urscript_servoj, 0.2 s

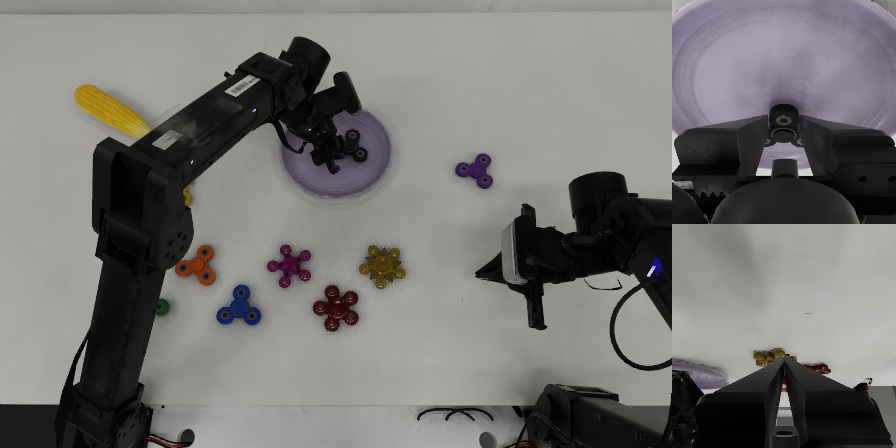R joints -3 73 46 -59 -37 -87, 206 -216 62, 7 61 -79, -99 11 0, 0. L joints -28 138 119 -51 18 40, 455 1 18, 13 -42 -90, 95 32 -2, 27. Camera 4 -6 700, 41 1 -91, 0 -100 -1
servoj([-0.0605, 1.2771, 0.7958, -1.0316, -0.6500, -1.5154]) # right
rq_move(255) # right
servoj([-0.4813, 2.4009, 2.0693, -0.8928, 0.3197, 0.7055]) # left
rq_move(178) # left

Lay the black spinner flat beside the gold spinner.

servoj([-0.4819, 2.3954, 2.1014, -0.9314, 0.3195, 0.7049]) # left
rq_move(222) # left
